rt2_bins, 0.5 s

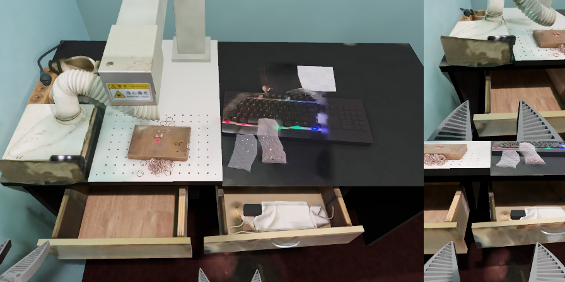R 512 -215 -28, 76 1 -65, 1 -100 -1, 119. L 541 227 57, 78 0 -62, 0 -100 0, 74. Base. Camera 371 -163 721, 57 0 -82, 2 -100 2

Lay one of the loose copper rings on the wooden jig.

0 128 128 128 128 128 128 2 128 128 128 128 128 128 95 144 130 118
